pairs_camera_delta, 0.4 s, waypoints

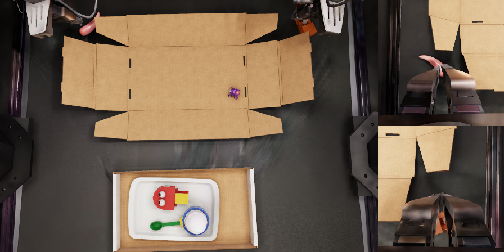R 249 -256 684, -42 5 91, -2 -100 5, 0. L -259 -248 679, 43 8 90, 2 99 -10, 0. Camera 717, 0 -12 -99

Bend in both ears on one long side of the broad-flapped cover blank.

R: position x=-27 y=+11 z=+22 rotation rx=-0.6 ry=+0.0 rz=-0.5 | L: position x=+26 y=+13 z=+23 rotation rx=-0.8 ry=-0.2 rz=+0.6
